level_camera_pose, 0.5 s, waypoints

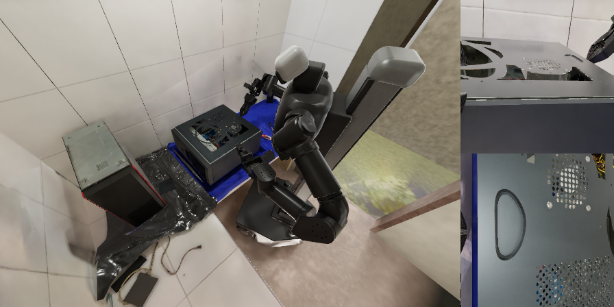R 91 757 1037, -49 76 -43, -65 1 76, 0. L 49 711 657, -32 33 89, 23 93 -27, 25. Camera 944, 1 76 65, 100 -1 0
R523689509451576457435501576000 L512678414468533589523593473025

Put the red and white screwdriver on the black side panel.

R524689511451576458435501576000 L512678414468534589524593473024
